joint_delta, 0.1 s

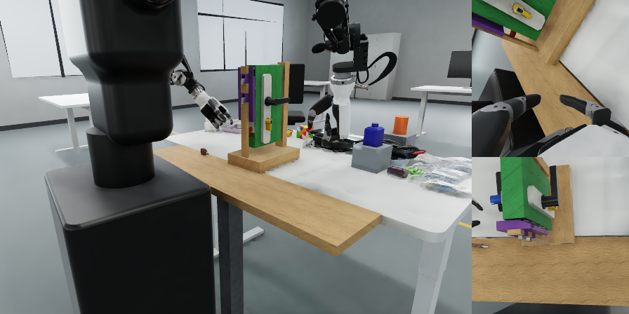R joints 102 -32 -60 75 30 15 -19, 405 -235 167, -18 77 -61, 57 -42 -70, 22, tips -3 115 203, -4 157 209, -13 120 143, -34 125 145, -52 130 146. L joints -88 34 60 -81 -15 -5 -23, 401 175 138, -5 -93 -36, 84 15 -53, 39, tips 10 106 207, 12 166 213, 20 120 144, 41 126 145, 59 131 145. Camera -231 -769 348, 55 78 -30, 81 -58 -1

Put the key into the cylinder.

R500500500500500500500505t500501500i500499500 L524497527476561593443495t500500500i500499500m500500500
